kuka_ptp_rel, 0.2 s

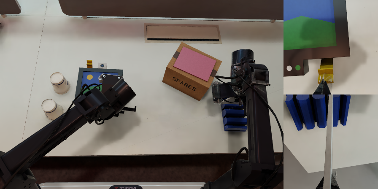R joints -6 99 104 -81 28 -96, 340 -427 217, 14 -48 -86, 99 -2 17, 5. L joints -49 102 106 -75 -22 -39, 314 49 189, 43 0 -90, -12 -99 -6, 0. Camera 8 -11 957, 41 -6 -91, -2 -100 6

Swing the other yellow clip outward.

R: PTP_REL {A1 -0.70, A2 1.56, A3 -1.72, A4 2.47, A5 0.22, A6 -0.29}
R: GRIP(0.0)
